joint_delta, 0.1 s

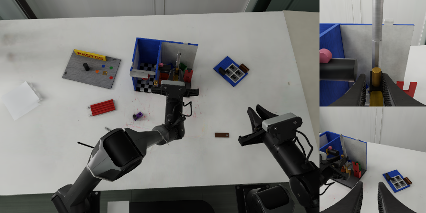R joints 16 32 -35 1 29 -1, 224 -231 304, 89 26 -38, 28 -96 0, 18. L joints -58 129 -71 -60 -61 28, 432 -39 130, 99 -10 -13, -11 -99 0, 19. Camera 4 38 957, 35 -2 -94, -3 -100 1

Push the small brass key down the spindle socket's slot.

R519563486475531559513 L489485519496482485499
